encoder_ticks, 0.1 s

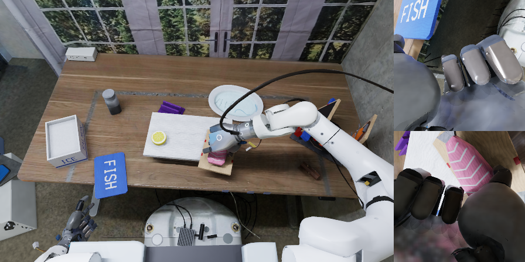R joints -18 -65 -45 -116 -56 58 16, 408 -100 137, 29 -4 -96, -25 -97 -3, 64, tips -64 -123 238, -65 -202 237, -25 -143 134, -4 -144 128, 9 -151 122. L joints 123 22 -26 -123 -77 21 14, 249 384 7, 83 -55 -9, -9 3 -100, 68, tips -92 119 225, -92 199 225, -40 140 131, -21 144 128, -4 149 121. Camera -2 -2 986, 50 -2 -86, -1 -100 1
1848,1310,1536,732,1410,2709,2232,64,-64,-123,238,-65,-202,237,-25,-143,134,-4,-144,128,9,-151,122,3446,2298,1750,650,1172,2283,2210,68,-92,119,225,-92,199,225,-40,140,131,-21,144,128,-4,149,121

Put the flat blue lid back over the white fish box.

1848,1310,1535,732,1410,2708,2231,62,-64,-123,238,-65,-202,237,-25,-143,134,-4,-144,128,9,-151,122,3446,2298,1750,650,1172,2283,2210,67,-92,120,225,-92,198,225,-40,140,131,-21,144,128,-4,149,121
